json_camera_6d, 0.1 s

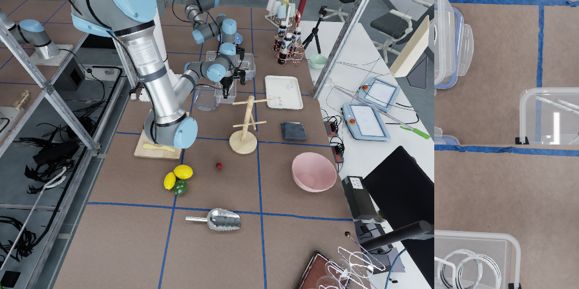R 49 -282 1302, -1 54 84, -5 84 -53, 3. L 59 -439 1411, -1 61 79, -5 79 -61, 3. Camera 1002, 1 -57 -82
{"right": {"position": [0.049, -0.282, 1.302], "rotation": [0.999, 0.048, -0.022, -0.052, 0.843, -0.535], "gripper": 0.003}, "left": {"position": [0.059, -0.439, 1.411], "rotation": [0.998, 0.051, -0.021, -0.053, 0.787, -0.614], "gripper": 0.003}}

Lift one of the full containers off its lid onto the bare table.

{"right": {"position": [0.122, -0.284, 1.306], "rotation": [0.998, 0.051, -0.025, -0.057, 0.844, -0.533], "gripper": 0.000}, "left": {"position": [0.134, -0.440, 1.416], "rotation": [0.998, 0.052, -0.023, -0.054, 0.784, -0.618], "gripper": 0.000}}
